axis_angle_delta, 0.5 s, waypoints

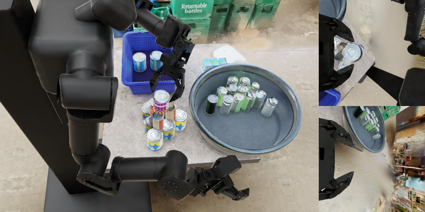R 488 -321 206, 79 23 -57, 28 -96 -1, 95. L 219 40 238, -45 -46 -76, -72 70 0, 87. Camera 136 -694 1222, 6 58 -81, 99 -11 0

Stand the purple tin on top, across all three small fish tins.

left position: 2.9 2.9 8.5; rotation: -0.57 -0.80 -0.17 0.3; gripper: 9.5
